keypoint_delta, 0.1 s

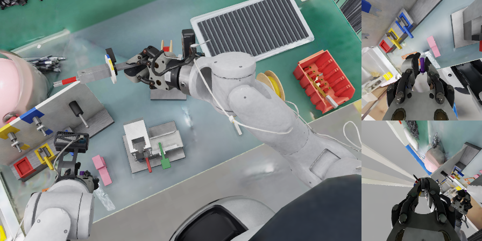R -111 619 291, -84 40 36, 10 77 -63, 7. L -245 764 61, -19 92 35, 98 21 -2, 10. Camera 891, 0 97 25, 100 0 0

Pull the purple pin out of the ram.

R500500500501506495499494505 L486546498508510463527518462
